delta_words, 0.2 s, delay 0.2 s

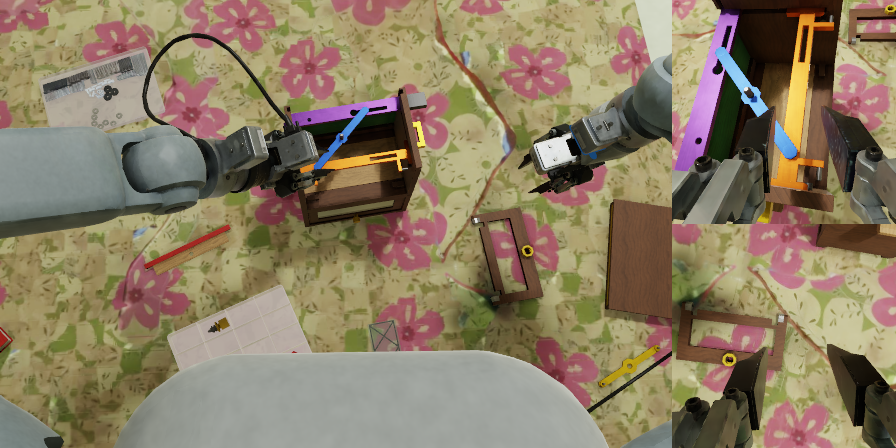R 310 966 331, -33 94 -3, -35 -9 93, 41. L -15 909 339, 63 71 31, 30 14 -94, 29. Camera 1200, 0 97 26, 100 0 0

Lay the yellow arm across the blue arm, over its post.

R right 27 down 15 near 38 tipaway 2 ccw 3 tipright 5 open 1 L left 9 near 14 tipaway 4 cw 7 tipright 2 open 1
